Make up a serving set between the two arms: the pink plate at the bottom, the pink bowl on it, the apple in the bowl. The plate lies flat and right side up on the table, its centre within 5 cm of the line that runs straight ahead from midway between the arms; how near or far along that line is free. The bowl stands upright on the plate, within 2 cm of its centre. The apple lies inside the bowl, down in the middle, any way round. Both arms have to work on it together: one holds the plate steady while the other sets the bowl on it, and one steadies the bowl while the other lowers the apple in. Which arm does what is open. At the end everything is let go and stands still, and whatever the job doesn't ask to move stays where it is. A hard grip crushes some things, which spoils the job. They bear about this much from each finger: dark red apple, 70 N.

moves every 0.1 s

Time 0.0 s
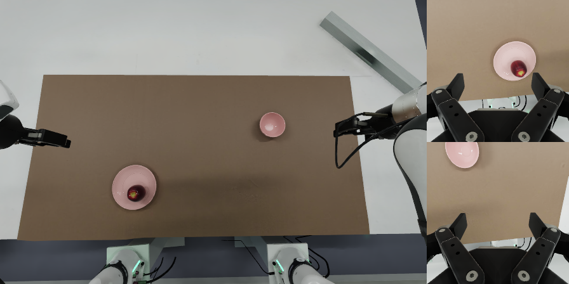C580 R603631278501600496599499488088e602584165 L396625271502600494600497494087e398584160

L503510495498497500500
L505520490497495499500
L509531483495491499500
L513538479495489499500
L516541475495488498500
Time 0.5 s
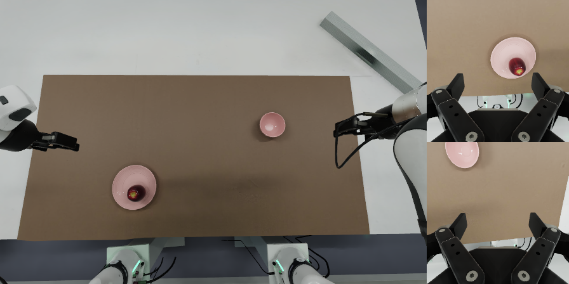C580 R603631278501600496599499488088e602584165 L397635269503599488600497501087e398584160

L518540471496488498500
L517539468496487498500
L517539467496487498500
L514528473498490499500
L514528474498490499500
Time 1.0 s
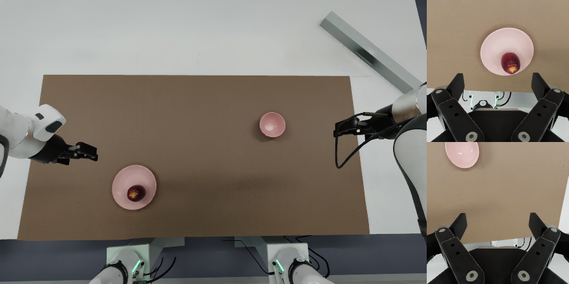C580 R603631278501600496599499488088e602584165 L402650261507598480599496514087e399583156

L515530474497489499500
L517535472496487498500
L514528477498490499500
L514529476498490499500
L515530475498489499500
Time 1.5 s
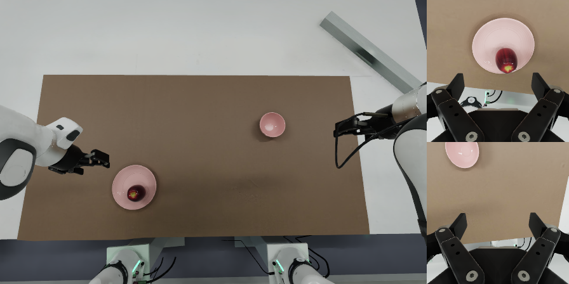C580 R603631278501600496599499488088e602584165 L405662254510596474597497526087e399583153

L517534472497487499500
L514526476498490499500
L514528476498490499500
L514529475497489499500
L516534473497487499500
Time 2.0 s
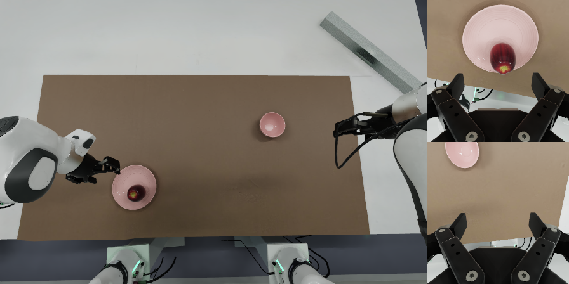C580 R603631278501600496599499488088e602584165 L409674248514594470593498536087e400583152

L514526477498489499500
L514526477498490499500
L513524478498490499500
L513523479498490499500
L512521481499490499500
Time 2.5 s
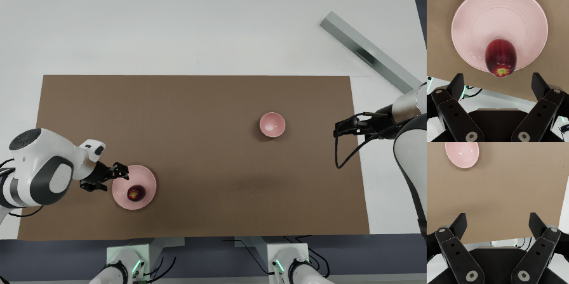C580 R603631278501600496599499488088e602584165 L412687240519592465588499547087e400583152

L511516484500492500500
L510512487500493500500
L509509488500494500500
L509507490500494500500
L508506491501495500500
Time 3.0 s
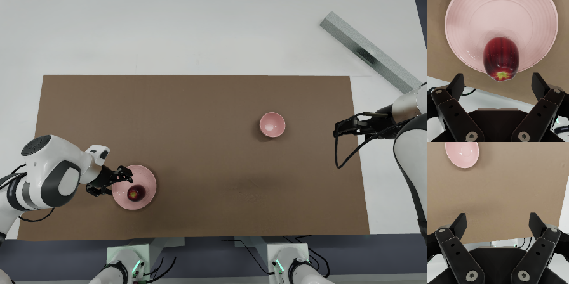C580 R603631278501600496599499488088e602584165 L414693237522590463586501552087e400583152

L508506492501495500500
L508505493501495500500
L508505493501495500500
L508503494501496500500
L507501495501496500500
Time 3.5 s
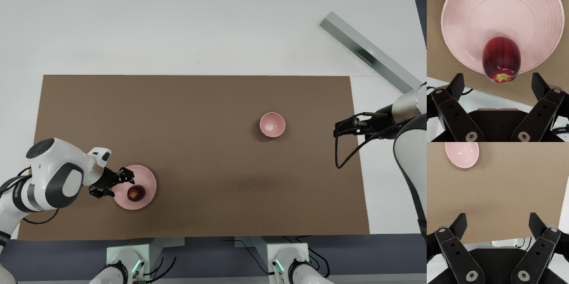C580 R603631278501600496599499488088e602584165 L415695235523590463584501554087e400583152

L506499496502497500500
L506498497502497500500
L506498498502497500500
L506498498502497500500
L505498497
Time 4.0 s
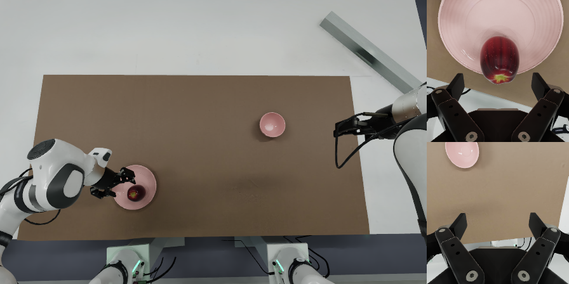C580 R603631278501600496599499488088e602584165 L416696235524590464583501556087e400583151

L503497497
L501497497
L500498498
hold
hold
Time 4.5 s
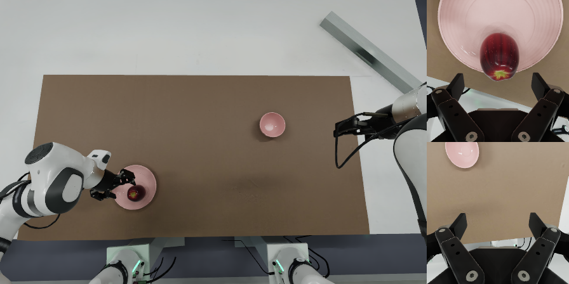C580 R603631278501600496599499488088e602584165 L416695234524591465582500557087e400582149

hold
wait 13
L502509500
L505517499
L507527496
L508532492
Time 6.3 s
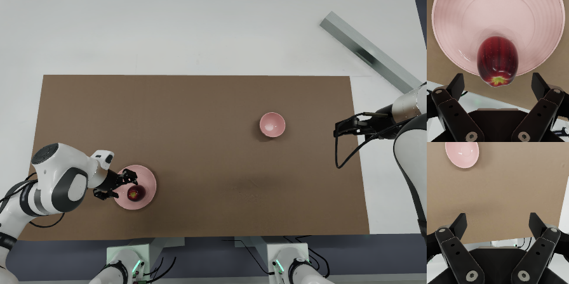C580 R603631278501600496599499488088e602584165 L418699234524591465582500557087e400583151

L506526492
L506522491
L505518491
L505516492
L505515492
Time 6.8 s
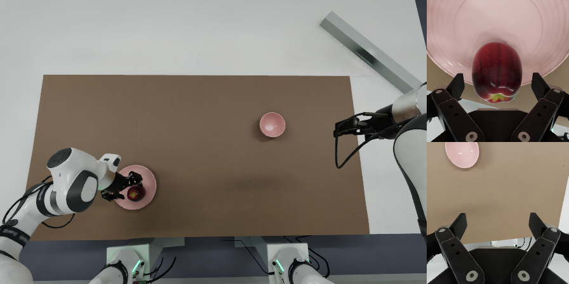C580 R603631278501600496599499488088e602584165 L419707231524590465582501557087e400583153

L504511494
L503509494
L503509495
L503509495
L504510495
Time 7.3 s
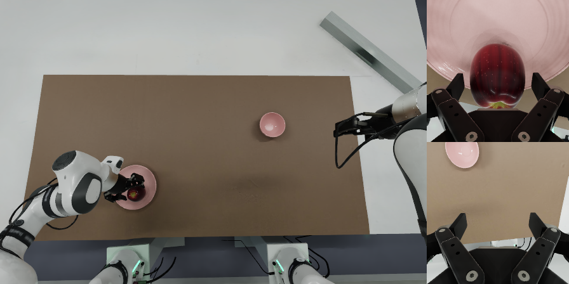C580 R603631278501600496599499488088e602584165 L420711230524590465582501558087e400583154

L504510495
L503508496
L502505497
L501503498
L501502498
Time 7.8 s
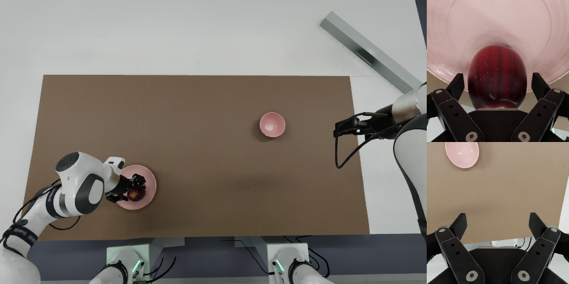C580 R603631278501600496599499488088e602584165 L421712229524590465582501558087e401583155

L501502498501502499460
L501502498501502499460
L501501498501502499460
L500501499500502500460
L500501499500501500460
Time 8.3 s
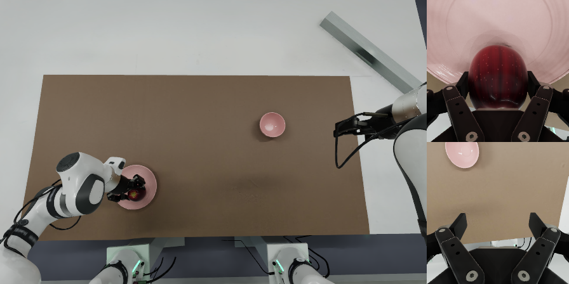C580 R603631278501600496599499488088e602584165 L421713229524590465582500557073e401583154

L500501499500501500460
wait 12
L499490499
L499479499
L499465504
L500451509
L499444513
L500452524
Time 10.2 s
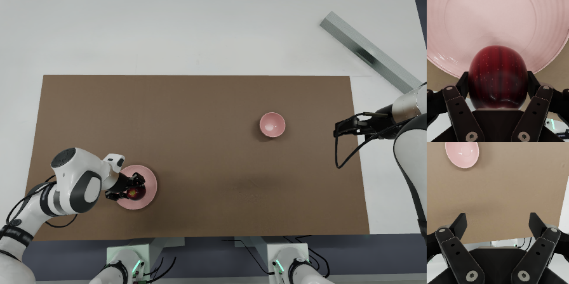C580 R603631278501600496599499488088e602584165 L423704232525590464584499555073e401583153

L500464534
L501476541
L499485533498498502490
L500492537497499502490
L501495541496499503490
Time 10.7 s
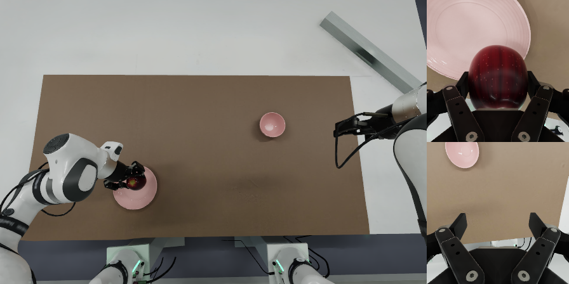C580 R603631278501600496599499488088e602584165 L426698244526591468583496555073e401584158

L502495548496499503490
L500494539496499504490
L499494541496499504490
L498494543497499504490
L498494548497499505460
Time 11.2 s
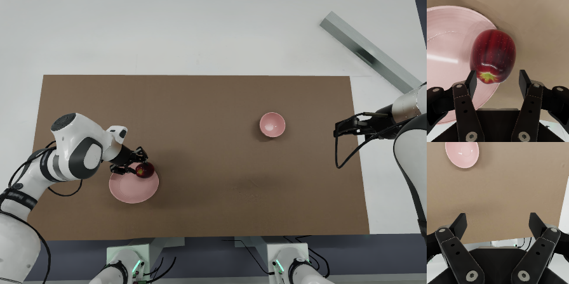C580 R603631278501600496599499488088e602584165 L429698258527590467583495556055e400588171

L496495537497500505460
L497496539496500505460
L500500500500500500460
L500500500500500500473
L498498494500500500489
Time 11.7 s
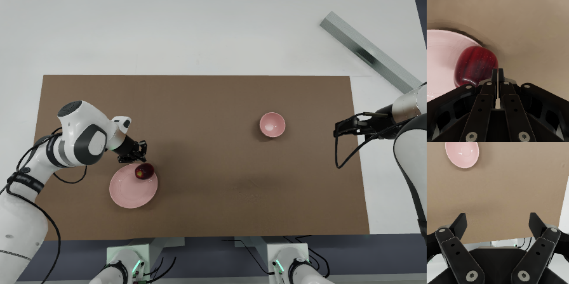C580 R603631278501600496599499488088e602584165 L431699266528590466583495555002e400591179

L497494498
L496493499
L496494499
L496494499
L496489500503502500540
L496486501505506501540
